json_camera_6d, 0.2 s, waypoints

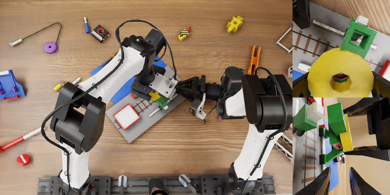R 110 -34 863, -98 -13 14, -5 -52 -85, 25. L 22 -26 849, 23 41 88, -48 84 -27, 68. Camera 890, -1 -31 -95
{"right": {"position": [0.110, -0.034, 0.863], "rotation": [-0.178, 0.842, -0.509, -0.051, -0.525, -0.850], "gripper": 0.025}, "left": {"position": [0.022, -0.026, 0.849], "rotation": [0.846, 0.362, -0.391, -0.480, 0.836, -0.266], "gripper": 0.068}}

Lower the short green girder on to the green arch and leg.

{"right": {"position": [0.110, -0.034, 0.863], "rotation": [-0.179, 0.840, -0.511, -0.052, -0.527, -0.848], "gripper": 0.025}, "left": {"position": [0.021, -0.023, 0.860], "rotation": [0.851, 0.357, -0.386, -0.475, 0.836, -0.274], "gripper": 0.028}}
